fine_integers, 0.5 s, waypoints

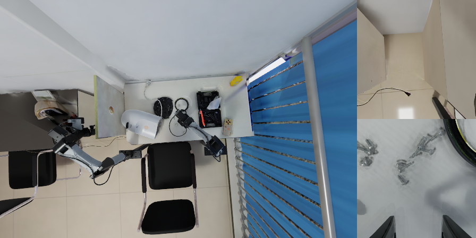R 312 -99 49, 18 17 -97, 66 -76 -1, 38. L 274 566 319, 48 -1 -88, 0 -100 1, 98. Camera 249 -73 1207, 5 1 -100, -4 -100 -1
31229,-9949,4885,-28361,-10575,-3566,3763,27354,56602,31913,30333,-6,7809,9820

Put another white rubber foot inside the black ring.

15778,-11803,4480,-28584,-9235,-4783,3826,27355,56596,31918,30330,-8,7812,9820
